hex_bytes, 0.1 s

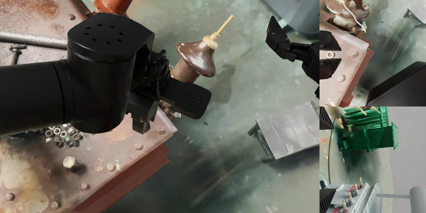R 281 530 412, -23 26 94, 97 -2 24, 108. L -30 638 203, 0 100 0, -43 0 -90, 15. Camera 670, 0 94 35, 100 0 0

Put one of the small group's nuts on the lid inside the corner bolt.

8008008008008008000008307F483D803802808FFF
